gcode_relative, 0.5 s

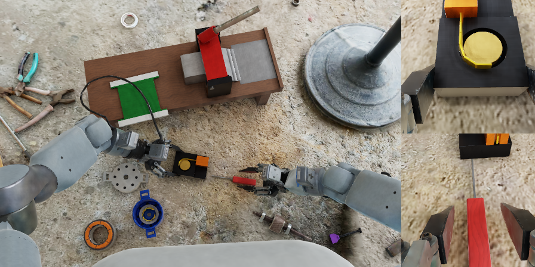R 316 -125 29, 18 80 -57, 98 -22 0, 45. L 374 53 16, -16 -74 -65, -97 22 -2, 70. Camera 104 7 1197, 29 -2 -96, -5 -100 0

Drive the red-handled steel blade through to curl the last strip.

T1 G91 G1 X-0.3 Y-0.2 Z-12.6 A0.0 B-0.1 C0.0 S44.6
T2 G91 G1 X0.0 Y0.0 Z0.0 A0.0 B0.0 C0.0 S28.9
